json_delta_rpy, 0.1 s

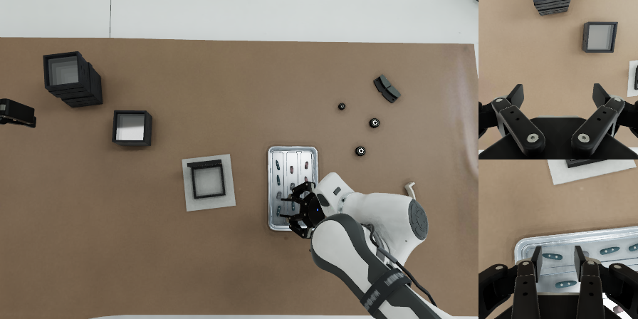R 423 -139 64, 5 53 -85, 99 -11 -1, 39. L 581 421 315, 3 -1 -100, 0 -100 1, 88. Camera 427 7 886, 15 -3 -99, 0 -100 3

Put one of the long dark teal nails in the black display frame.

{}
